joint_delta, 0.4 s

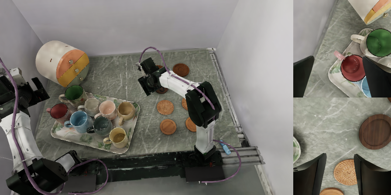R joints 31 111 83 -34 3 -1, 384 -85 87, 44 20 -88, 49 -87 5, 51. L joints 31 64 65 -38 7 6, 283 455 258, 75 30 -59, 37 -93 0, 91. Camera -140 -40 909, 50 -2 -87, -7 -100 -2

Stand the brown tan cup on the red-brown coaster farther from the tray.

R611418464538574502493 L500500500500500500501
